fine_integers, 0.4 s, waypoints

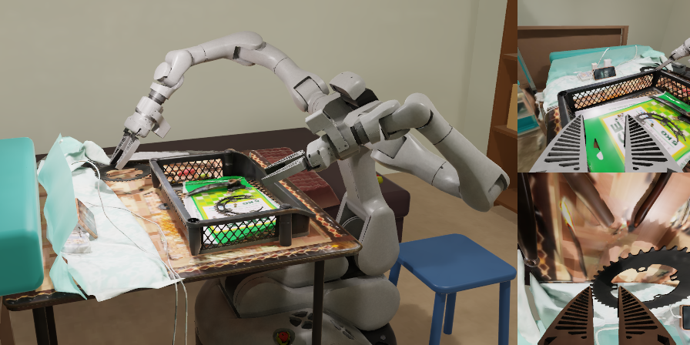R 669 -321 59, 60 14 -79, -23 97 0, 44. L 351 258 178, 80 -38 -46, -43 -90 0, 68. Camera 879 1625 720, -32 -88 -34, -94 34 0
66889,-32147,5946,-2820,24653,975,4426,35128,25763,17797,24504,-5494,14812,6837

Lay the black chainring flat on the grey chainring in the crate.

66933,-31863,14125,-2866,24581,1031,3651,35125,25768,17781,24489,-5495,14815,6972
